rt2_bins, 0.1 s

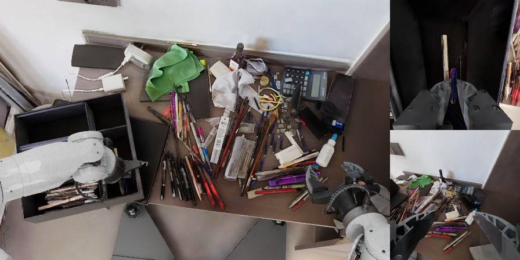R 353 -304 236, 78 23 -59, 27 -96 -2, 79. L 310 212 47, 6 -14 -99, 32 -93 15, 10. Camera 104 -18 1148, 32 4 -95, 13 -99 0

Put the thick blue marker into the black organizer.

0 128 128 128 128 128 128 0 128 128 128 128 128 128 179
